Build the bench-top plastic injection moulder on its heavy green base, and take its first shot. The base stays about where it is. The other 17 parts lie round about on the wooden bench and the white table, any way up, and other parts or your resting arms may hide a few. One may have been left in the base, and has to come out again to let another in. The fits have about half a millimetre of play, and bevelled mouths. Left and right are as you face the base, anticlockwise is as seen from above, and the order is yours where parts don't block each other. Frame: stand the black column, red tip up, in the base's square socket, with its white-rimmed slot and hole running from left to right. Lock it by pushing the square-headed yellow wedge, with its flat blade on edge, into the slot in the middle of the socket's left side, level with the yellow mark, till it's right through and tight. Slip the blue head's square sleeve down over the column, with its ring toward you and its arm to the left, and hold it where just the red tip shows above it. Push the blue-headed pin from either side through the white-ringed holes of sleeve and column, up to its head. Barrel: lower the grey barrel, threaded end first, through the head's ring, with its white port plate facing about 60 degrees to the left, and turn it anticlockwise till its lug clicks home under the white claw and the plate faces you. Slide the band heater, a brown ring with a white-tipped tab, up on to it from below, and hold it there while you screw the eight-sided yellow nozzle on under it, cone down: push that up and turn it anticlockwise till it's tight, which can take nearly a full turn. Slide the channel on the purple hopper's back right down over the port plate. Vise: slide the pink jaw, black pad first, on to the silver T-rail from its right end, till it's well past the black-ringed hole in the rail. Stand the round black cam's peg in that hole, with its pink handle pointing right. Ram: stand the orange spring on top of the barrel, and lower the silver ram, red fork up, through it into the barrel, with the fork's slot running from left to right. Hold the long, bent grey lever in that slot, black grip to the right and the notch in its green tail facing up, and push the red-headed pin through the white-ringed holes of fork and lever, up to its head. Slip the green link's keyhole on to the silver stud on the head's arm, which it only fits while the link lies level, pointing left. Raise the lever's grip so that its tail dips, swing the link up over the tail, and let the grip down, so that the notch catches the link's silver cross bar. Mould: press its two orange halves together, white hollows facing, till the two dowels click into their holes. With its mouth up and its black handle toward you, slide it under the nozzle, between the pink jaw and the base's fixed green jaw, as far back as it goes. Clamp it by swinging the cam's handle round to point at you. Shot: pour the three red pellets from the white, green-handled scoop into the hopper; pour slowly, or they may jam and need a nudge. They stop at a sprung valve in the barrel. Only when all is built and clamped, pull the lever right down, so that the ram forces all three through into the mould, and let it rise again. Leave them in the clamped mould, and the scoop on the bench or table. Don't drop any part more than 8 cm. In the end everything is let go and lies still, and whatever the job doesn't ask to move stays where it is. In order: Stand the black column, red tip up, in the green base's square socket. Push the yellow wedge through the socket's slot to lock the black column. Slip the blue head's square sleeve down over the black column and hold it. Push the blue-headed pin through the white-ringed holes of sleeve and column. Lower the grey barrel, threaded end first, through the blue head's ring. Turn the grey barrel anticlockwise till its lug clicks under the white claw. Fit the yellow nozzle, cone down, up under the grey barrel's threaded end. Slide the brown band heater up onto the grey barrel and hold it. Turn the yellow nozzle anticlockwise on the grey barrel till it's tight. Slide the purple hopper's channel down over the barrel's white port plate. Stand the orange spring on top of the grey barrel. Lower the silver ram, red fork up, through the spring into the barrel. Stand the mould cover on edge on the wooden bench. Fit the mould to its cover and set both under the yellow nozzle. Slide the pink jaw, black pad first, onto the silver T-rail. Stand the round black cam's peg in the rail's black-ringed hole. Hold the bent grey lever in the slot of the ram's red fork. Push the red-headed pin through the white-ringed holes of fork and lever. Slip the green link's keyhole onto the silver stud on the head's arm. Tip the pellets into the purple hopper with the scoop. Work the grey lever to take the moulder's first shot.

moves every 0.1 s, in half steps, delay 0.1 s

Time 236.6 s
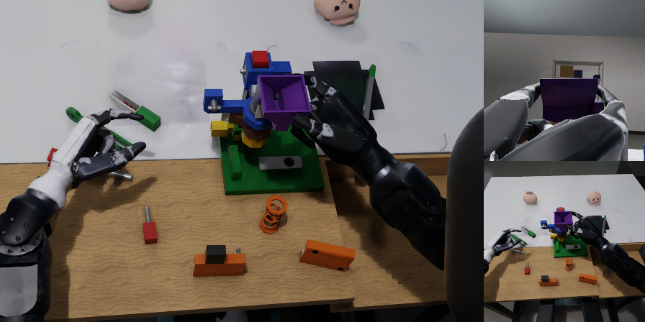C557 R536642364414452487488494599058e624678306 L483674368599497517483483597037e456690273

R498508500
R498508500
R498506500
R500506500
R498506500
R498506500
R498506500
R500504500
R500504500
R500504500
R498504500
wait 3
R496504496
R492506494498500498490
R497506490
R503506488
R508488496
R508474504506500506490
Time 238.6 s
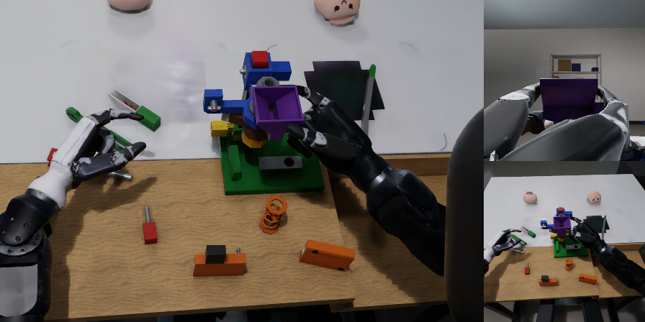C557 R535648364411455490489499599058e624679305 L483674368599497517483483597037e456690273

R504474500506500506490
R502474494506500506490
R502472494506498506490
R504474496506500506490
R504474496506500506490
R504474496506500506490
R504474496506500506490
R504474496506500506490
R504478498506500506490
R502480498504500504490
R500484496
R500488498
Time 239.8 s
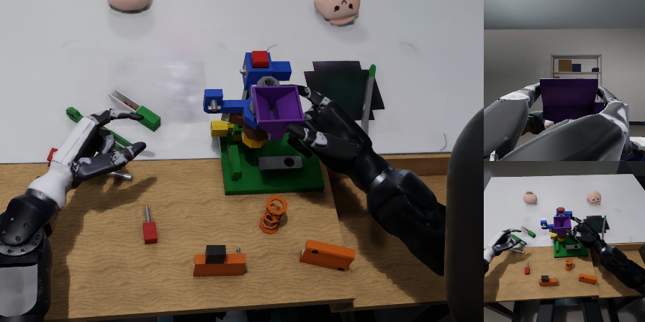C557 R535648364412454489489499599058e624679305 L483674368599497517483483597037e456690273

R500492498
R500494498
R500494498
hold
hold
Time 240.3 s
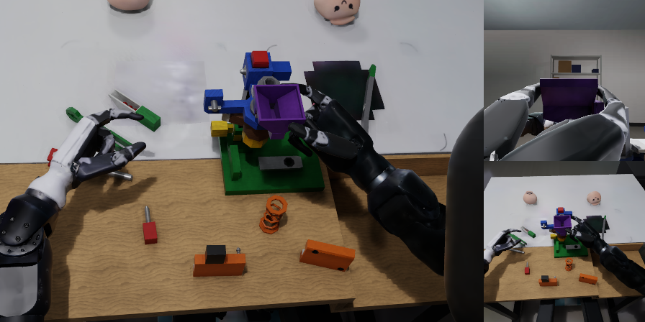C557 R535647364412454489489498599058e624679305 L483674368599497517483483597037e456690273

hold
R502508500
R502516502
R500516502
R500520504496500498490
R502524506
R502526508
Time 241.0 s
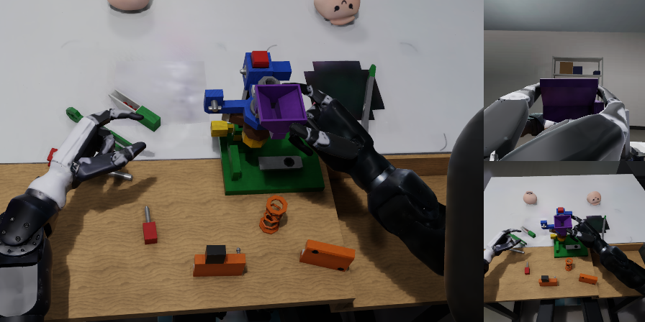C557 R535647364413453487488496599058e624679305 L483674368599497517483483597037e456690273

R502532508
R500536508494500498490
R500538508494500496490
R500532506492500496490
R500526506494500496490e495512490
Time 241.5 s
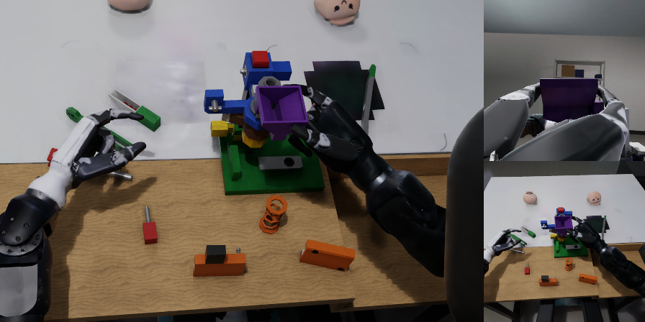C557 R536648364414451486487495599058e623680305 L483674368599497517483483597037e456690273

R500524506494500496490e495510490
R498524506494502496490
R498522506494502496490
R500522506494502496490
R500518504496502496490
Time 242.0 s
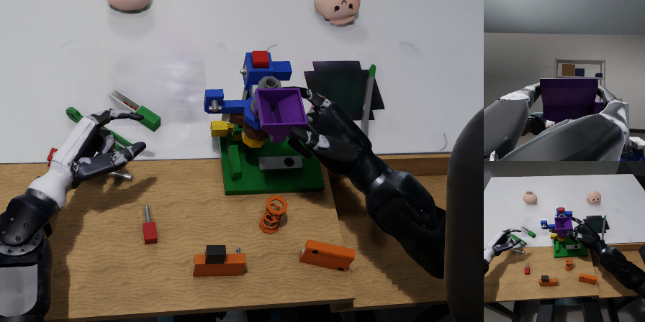C557 R536650364413452486487496599058e623681304 L483674368599497517483483597037e456690273

R500510502
R500506502
R500504502
hold
hold
